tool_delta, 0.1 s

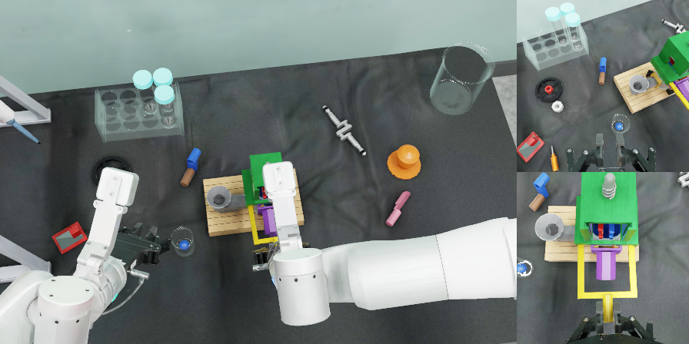R 32 979 344, -8 86 50, 99 0 16, 11. L -172 910 344, 19 71 68, 96 0 -28, 15. Camera 1083, 0 90 44, 100 0 0

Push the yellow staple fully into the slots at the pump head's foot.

R502501501500500500489 L500500500500500500499
